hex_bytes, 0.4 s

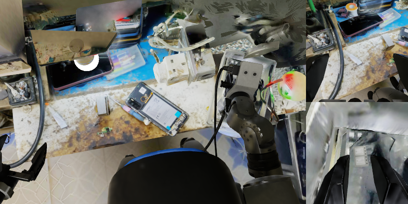R 223 672 195, 15 64 75, 98 0 -20, 25. L -262 526 11, 18 56 81, 98 -4 -19, 82. Camera 707, 0 98 18, 100 0 0

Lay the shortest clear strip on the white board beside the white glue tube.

80F8028057FE81A7EDFFF800800800800800800000
